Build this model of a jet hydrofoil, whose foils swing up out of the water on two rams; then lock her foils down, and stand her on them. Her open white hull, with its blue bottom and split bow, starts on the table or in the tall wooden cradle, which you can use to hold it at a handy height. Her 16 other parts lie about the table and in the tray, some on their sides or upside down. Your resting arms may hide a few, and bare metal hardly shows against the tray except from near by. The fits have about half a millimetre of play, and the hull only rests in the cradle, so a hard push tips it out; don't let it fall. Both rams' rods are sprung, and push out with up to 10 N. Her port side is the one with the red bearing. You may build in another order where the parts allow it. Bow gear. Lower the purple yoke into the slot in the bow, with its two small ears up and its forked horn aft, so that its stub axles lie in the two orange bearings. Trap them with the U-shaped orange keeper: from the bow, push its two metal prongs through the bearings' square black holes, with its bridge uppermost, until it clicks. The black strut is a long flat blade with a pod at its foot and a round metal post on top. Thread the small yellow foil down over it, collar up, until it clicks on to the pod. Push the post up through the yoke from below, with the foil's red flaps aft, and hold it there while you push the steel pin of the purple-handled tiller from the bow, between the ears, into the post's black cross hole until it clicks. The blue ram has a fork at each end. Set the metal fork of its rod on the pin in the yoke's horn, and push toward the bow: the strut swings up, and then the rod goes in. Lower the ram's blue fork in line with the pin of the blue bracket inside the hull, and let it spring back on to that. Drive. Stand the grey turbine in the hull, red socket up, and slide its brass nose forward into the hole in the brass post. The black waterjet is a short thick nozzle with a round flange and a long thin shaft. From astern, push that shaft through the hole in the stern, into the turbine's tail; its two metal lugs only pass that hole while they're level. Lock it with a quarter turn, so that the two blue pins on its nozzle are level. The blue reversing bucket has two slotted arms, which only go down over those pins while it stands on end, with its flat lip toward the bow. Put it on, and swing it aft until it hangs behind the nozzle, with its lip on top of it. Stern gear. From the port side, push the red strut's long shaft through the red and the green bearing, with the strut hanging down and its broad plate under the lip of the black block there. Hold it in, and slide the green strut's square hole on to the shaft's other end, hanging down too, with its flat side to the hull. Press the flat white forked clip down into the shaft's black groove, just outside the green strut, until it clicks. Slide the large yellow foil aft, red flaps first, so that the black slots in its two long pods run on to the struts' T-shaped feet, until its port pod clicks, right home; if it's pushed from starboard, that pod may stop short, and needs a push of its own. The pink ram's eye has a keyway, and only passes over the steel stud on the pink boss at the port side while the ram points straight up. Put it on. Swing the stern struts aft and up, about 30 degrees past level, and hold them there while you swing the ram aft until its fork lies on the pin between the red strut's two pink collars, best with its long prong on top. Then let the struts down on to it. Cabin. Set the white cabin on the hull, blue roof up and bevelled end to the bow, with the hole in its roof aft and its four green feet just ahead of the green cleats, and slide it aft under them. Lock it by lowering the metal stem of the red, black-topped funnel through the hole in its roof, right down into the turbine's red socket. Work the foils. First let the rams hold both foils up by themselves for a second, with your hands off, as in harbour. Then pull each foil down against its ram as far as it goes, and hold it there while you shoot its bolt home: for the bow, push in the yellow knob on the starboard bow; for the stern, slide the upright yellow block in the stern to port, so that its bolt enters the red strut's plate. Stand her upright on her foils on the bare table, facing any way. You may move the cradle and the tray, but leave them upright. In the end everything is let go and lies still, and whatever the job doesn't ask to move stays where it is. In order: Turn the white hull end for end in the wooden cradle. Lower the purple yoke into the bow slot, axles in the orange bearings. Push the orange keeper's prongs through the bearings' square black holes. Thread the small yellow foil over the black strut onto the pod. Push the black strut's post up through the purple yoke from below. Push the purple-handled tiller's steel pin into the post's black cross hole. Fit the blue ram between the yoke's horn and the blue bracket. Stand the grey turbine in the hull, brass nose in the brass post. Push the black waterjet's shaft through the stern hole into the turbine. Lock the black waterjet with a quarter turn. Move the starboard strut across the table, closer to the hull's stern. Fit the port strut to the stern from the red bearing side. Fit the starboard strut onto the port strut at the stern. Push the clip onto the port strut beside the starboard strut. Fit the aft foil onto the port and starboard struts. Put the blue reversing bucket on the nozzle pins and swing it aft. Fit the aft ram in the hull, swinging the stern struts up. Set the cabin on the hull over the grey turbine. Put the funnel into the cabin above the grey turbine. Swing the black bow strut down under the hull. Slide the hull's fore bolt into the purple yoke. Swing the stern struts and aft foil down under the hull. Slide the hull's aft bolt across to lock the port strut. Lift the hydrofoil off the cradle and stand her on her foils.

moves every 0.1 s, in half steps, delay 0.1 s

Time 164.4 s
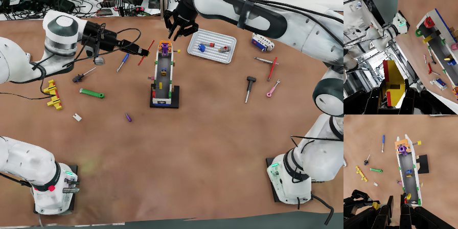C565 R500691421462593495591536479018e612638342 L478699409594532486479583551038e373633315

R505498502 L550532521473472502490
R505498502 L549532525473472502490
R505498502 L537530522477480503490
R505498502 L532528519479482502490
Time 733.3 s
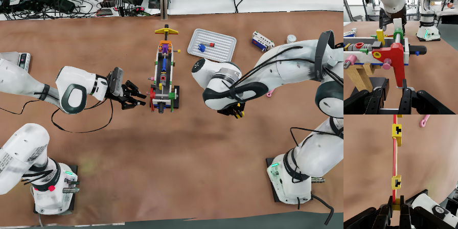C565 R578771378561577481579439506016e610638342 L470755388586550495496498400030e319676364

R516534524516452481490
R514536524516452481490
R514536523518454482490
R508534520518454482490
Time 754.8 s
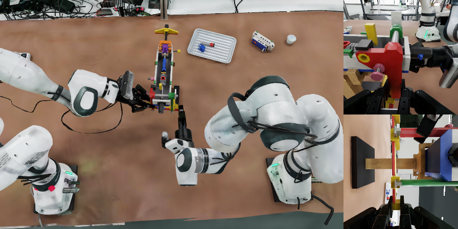C565 R510770389493504600499400504016e571662330 L480760386587549493495495400024e329679374

R500502494
R498502496
L500500504
R500500500500500500490 L500500504
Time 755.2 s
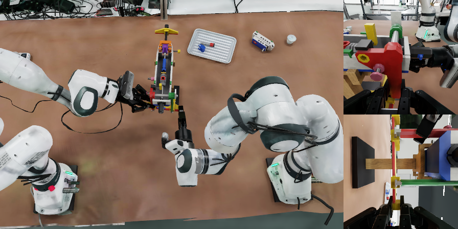C565 R510770388492504600498400504016e571662329 L480760386587549493495495400024e329679374

L500500504
L500500504
L500500504
L500500504500500500540
L501500502500500500540
L501500502500500500540
L500500500500500500540
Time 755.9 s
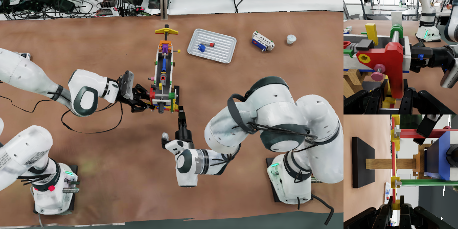C565 R510770388492504600498400504016e571662329 L480760387587549493495495400039e329679374

R500500506 L473494507494500500540
R500500506 L446490516486500502530
R500500506 L440486518483500500518
R500500506 L449496527474500500506
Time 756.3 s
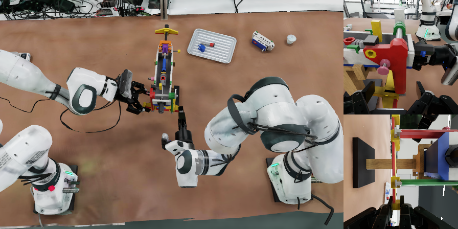C565 R510770387492504600498400504016e571662329 L477761389586551492495492400084e326679372

R500500506 L468504528469500498500
R500500506 L490510523465500495500
R500500506 L510500513473500492500
R500500506 L529500501478500489500
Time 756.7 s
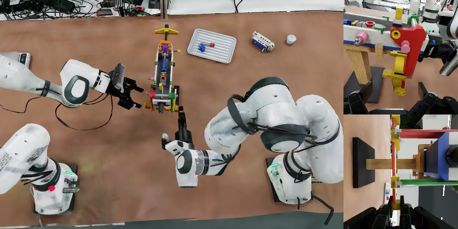C565 R510770387492504600498400504016e571662329 L468764394583553487496481402087e319680367

R500500506 L537500491485500489500
R500500506 L543504484487500490500
R500500504 L544504486488500492500
L541502490490500491500
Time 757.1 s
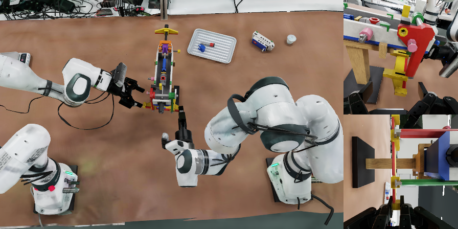C565 R510770388493504600498400504016e571662329 L470765395584552484495477403087e319683369

L538502493490498491500
L537502496490496491500
L535502495490496491500
L530498494493496492500
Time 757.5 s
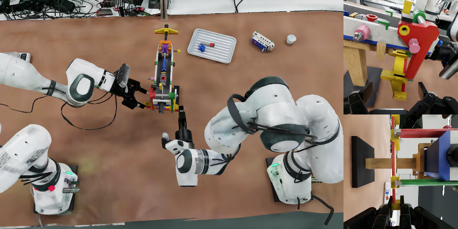C565 R510770388493504600498400504016e571662329 L472767394584552482495475403087e322684371

L526494494493498492500
L521492494493498492500
L519492494493496492500
L519492492493496492500
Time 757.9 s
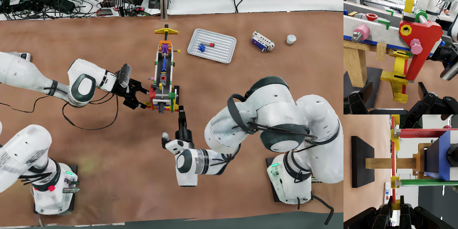C565 R510770388493504600498400504016e571662329 L473767395584551482495475403087e323685373

L520492492493498492500
L520492492493498492500
L520492492493498492500
L520492492493498492500
L520492492493498492500
L519492492494498491500
L514494497497498493500
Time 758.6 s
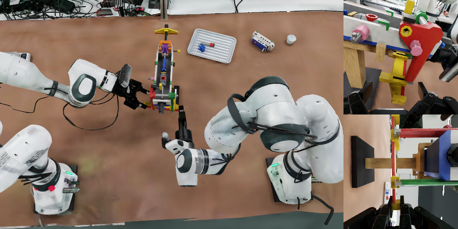C565 R510770388493504600498400504016e571662329 L474767394584550481495473404087e323686373

L506498500
hold
hold
hold
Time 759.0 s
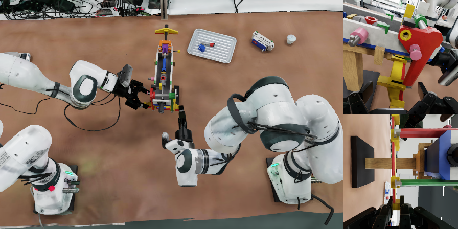C565 R510770388493504600498400504016e571662329 L476766393586548481495471404087e322689374

hold
hold
hold
hold
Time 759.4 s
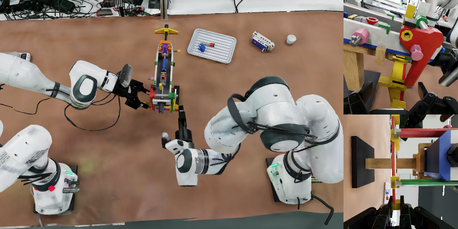C565 R510770388493504600498400504016e571662329 L476766394586548482495472404087e322689374

hold
hold
hold
hold
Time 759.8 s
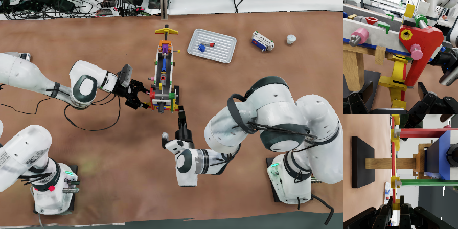C565 R510770388493504600498400504016e571662329 L476767394586548482495472404087e322689374

L501500497503498497500
L503502497507498491500
L506504493510498487500
L509504490511498485500
